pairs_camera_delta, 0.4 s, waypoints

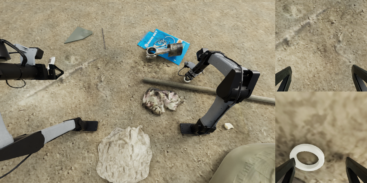R 439 -125 767, 0 36 93, 81 -55 21, 81. L -438 -99 464, 1 -20 98, 100 2 -1, 98. Camera 722, -1 -30 -96

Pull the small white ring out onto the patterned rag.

R: position x=-16 y=+15 z=-8 rotation rx=+2.2 ry=+4.8 rz=+14.0 grip=-5 | L: position x=+0 y=+0 z=+0
